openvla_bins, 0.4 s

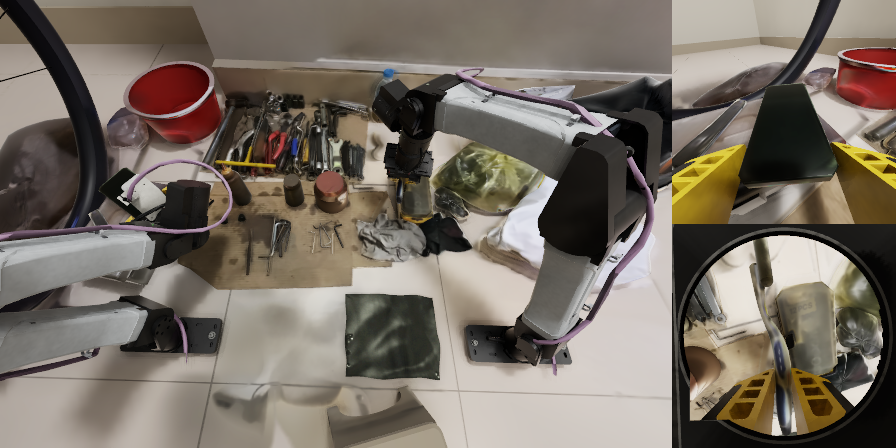R 161 -111 628, 9 31 95, 97 19 -15, 16. L -421 -40 591, -80 -34 49, 55 -74 39, 81. Camera 613, -1 -46 -89

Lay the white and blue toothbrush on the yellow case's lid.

156 137 131 128 123 120 0 128 128 128 128 128 128 110
